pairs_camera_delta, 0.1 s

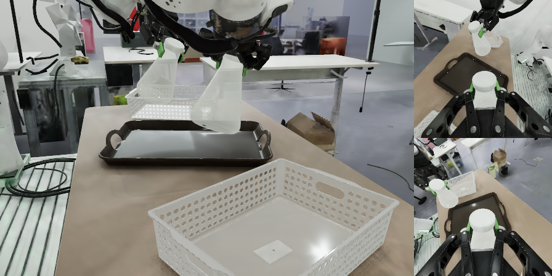R 53 -150 737, 3 28 96, 95 28 -11, 48. L -94 -217 926, 26 80 -54, -84 -9 -54, 48. Camera 327, 0 -94 -33

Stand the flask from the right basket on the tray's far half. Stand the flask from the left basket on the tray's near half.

R: position x=-7 y=-5 z=+32 rotation rx=+5.7 ry=-1.7 rz=-4.0 grip=-40 | L: position x=-7 y=+16 z=-23 rotation rx=-4.5 ry=+5.1 rz=-3.9 grip=-40
